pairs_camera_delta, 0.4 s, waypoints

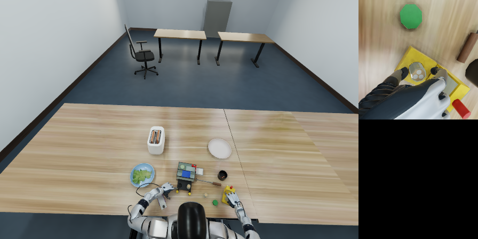R 354 578 989, -8 50 86, -17 -86 49, 38, tips 8 73 136, 9 126 135, -5 80 89, -20 82 88, -33 86 82. L -54 560 1018, 33 83 44, 68 -53 51, 70, tips -11 59 136, -15 147 129, 7 81 87, 20 83 85, 34 87 79. Camera 1147, 3 -68 -74

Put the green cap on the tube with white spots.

R: position x=-7 y=-15 z=-20 rotation rx=-0.5 ry=+0.5 rz=-1.5 grip=+4 thumb thumb_x=+0 thumb_y=+1 thumb_z=+0 index index_x=+0 index_y=-1 index_z=+0 ring ring_x=+0 ring_y=+0 ring_z=+0 | L: grip=+1 thumb thumb_x=+0 thumb_y=+0 thumb_z=+0 index index_x=+0 index_y=-1 index_z=+0
